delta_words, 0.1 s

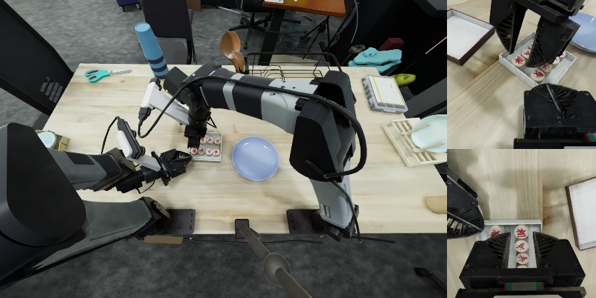R -101 488 260, -25 97 1, 4 0 100, 38. L -116 494 185, 77 37 52, 60 -14 -79, 0. Camera 525, 1 92 40, 100 -2 0

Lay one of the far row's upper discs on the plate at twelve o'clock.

R down 10 near 1 tipnear 1 tipright 1 close 1 L left 1 down 5 near 2 tipnear 1 tipleft 1
